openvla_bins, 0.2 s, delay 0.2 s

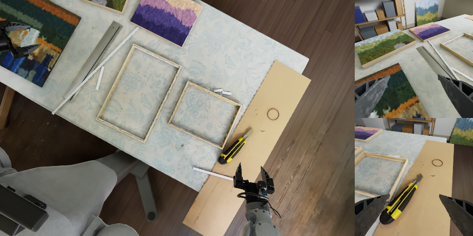R 287 191 807, 13 -71 69, 98 19 1, 82. L -562 -316 806, 69 -43 59, 54 84 -2, 83. Camera 960, 0 -5 -100

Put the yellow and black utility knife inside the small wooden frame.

112 130 140 117 125 154 253 145 138 137 127 128 126 255
